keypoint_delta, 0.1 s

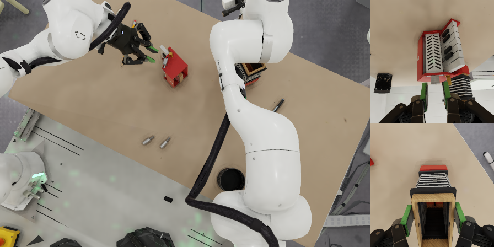R 186 1007 369, 0 100 -1, 91 1 42, 61. L -106 1022 348, 66 72 -21, 30 0 95, 23. Camera 1181, 0 99 13, 100 0 0

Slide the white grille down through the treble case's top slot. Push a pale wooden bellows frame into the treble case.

R500505500536501517464501483 L500500500499500496501500504
